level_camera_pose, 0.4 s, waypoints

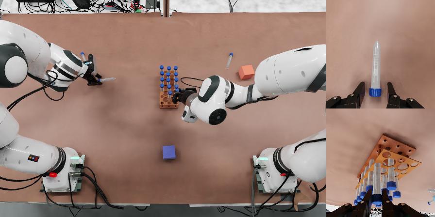R 68 911 428, -35 72 60, -87 -2 -48, 20. L -388 1027 560, 37 93 7, 18 0 -98, 41. Camera 1045, -1 94 35, 100 1 0
R517728357465572560413498452020 L403757390537593507518500402041

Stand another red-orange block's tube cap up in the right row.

R516733357465573559413497452000 L403757390537593506518500402042
